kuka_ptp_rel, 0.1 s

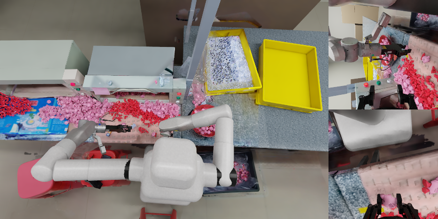R joints 86 6 -117 -104 -2 20 61, 238 32 41, 0 0 -100, 17 99 0, 29. L joints -15 109 58 -106 67 -50 62, 227 268 234, 9 -95 -31, -13 30 -94, 45. Camera 21 40 1277, 32 2 -95, 6 -100 1

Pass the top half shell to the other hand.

R: PTP_REL {A1 -0.31, A2 -0.12, A3 -0.26, A4 0.28, A5 -0.20, A6 0.02, A7 -0.27}
R: GRIP(21.6)
L: GRIP(46.1)
